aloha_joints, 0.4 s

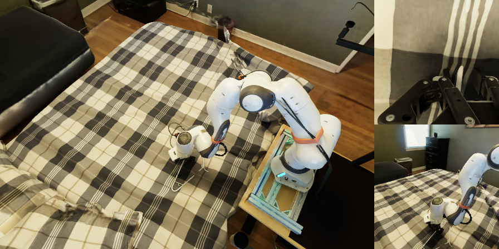R joints -2 54 23 -113 -59 156 -39, 498 237 8, 4 -4 -100, -96 -27 -3, 35. Camera 228 586 1203, 29 -41 -86, -81 -58 0
[-0.036, 0.947, 0.393, -1.975, -1.032, 2.727, -0.682, 0.40]

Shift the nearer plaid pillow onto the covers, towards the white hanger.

[-0.118, 0.765, 0.506, -2.100, -0.938, 2.667, -0.737, 0.40]
